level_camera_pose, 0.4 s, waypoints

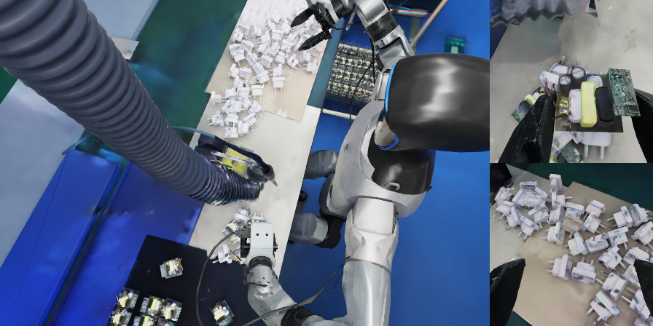R 149 584 572, -78 59 -18, -17 7 98, 82. L 29 673 50, -3 68 73, 100 5 -1, 49. Camera 758, 0 95 32, 100 0 0
R537646393422559482483507598082 L507668262497568573600505499049

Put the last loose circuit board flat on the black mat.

L482668234468573560594516531006
